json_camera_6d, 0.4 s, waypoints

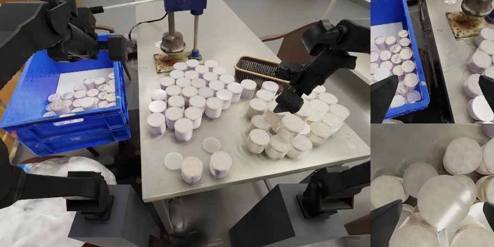R 311 -67 576, -20 47 86, 65 -59 48, 86. L -245 -201 531, -1 -16 99, 100 -1 1, 86. Camera 552, -1 -63 -77
{"right": {"position": [0.311, -0.067, 0.576], "rotation": [-0.736, -0.650, 0.188, 0.647, -0.595, 0.477], "gripper": 0.086}, "left": {"position": [-0.245, -0.201, 0.531], "rotation": [-0.008, -0.988, -0.157, 1.000, -0.009, 0.005], "gripper": 0.086}}

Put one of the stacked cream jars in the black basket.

{"right": {"position": [0.313, -0.048, 0.604], "rotation": [-0.739, -0.648, 0.186, 0.645, -0.599, 0.475], "gripper": 0.086}, "left": {"position": [-0.245, -0.201, 0.531], "rotation": [-0.008, -0.987, -0.158, 1.000, -0.009, 0.005], "gripper": 0.086}}
